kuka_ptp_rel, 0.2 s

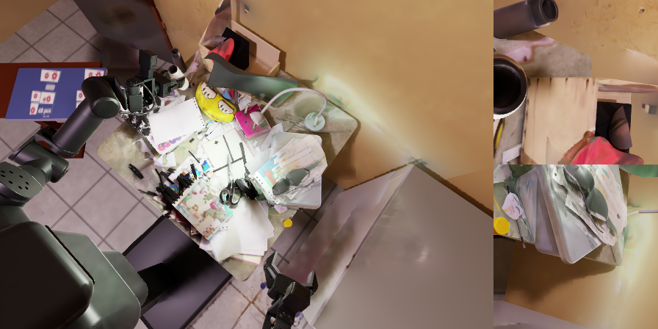R joints 21 -12 -26 -152 0 69 42, 366 -312 165, 79 26 -55, 31 -95 0, 107. L joints -4 37 9 -109 53 50 26, 539 426 122, 83 18 -53, 21 -98 1, 45. Camera 323 -159 892, 19 19 -96, 70 -71 0

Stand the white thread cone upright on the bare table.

L: PTP_REL {A1 2.96, A2 0.47, A3 0.59, A4 -1.94, A5 -1.43, A6 -3.23, A7 -2.00}
L: GRIP(0.0)
